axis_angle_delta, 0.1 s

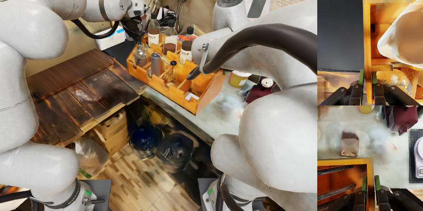R 434 -321 192, 29 -27 -92, -68 -73 0, 12. L 683 65 189, 24 -23 -94, -68 -73 1, 12. Camera -202 -32 683, 66 -1 -75, -1 -100 0

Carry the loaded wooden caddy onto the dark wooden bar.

right position: 0.9 0.6 0.1; rotation: -0.02 -0.01 1.00 2.2; gripper: 0.0
left position: -1.1 1.8 0.0; rotation: -0.02 -0.15 0.99 2.7; gripper: 0.0
